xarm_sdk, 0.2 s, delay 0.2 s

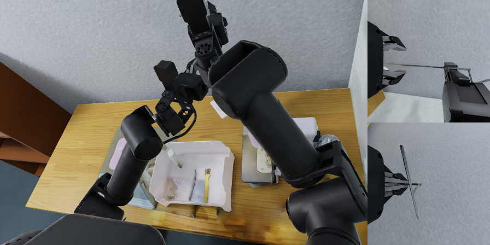R 652 20 470, 96 26 -3, 26 -96 -1, 7. L 614 54 330, 94 -32 -7, -32 -95 0, 58. Camera 107 -211 823, 47 45 -76, 23 -89 -39
right.set_servo_cartesian([651.9, 20.4, 470.0, -163.7, -88.1, -1.1])
right.set_gripper_position(56)
left.set_servo_cartesian([614.5, 53.9, 330.2, 176.6, -85.8, -15.2])
left.set_gripper_position(465)

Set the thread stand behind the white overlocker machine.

right.set_servo_cartesian([665.8, -33.1, 463.3, -174.5, -87.6, -7.4])
right.set_gripper_position(0)
left.set_servo_cartesian([585.8, 71.7, 331.9, 178.0, -86.2, -15.6])
left.set_gripper_position(482)
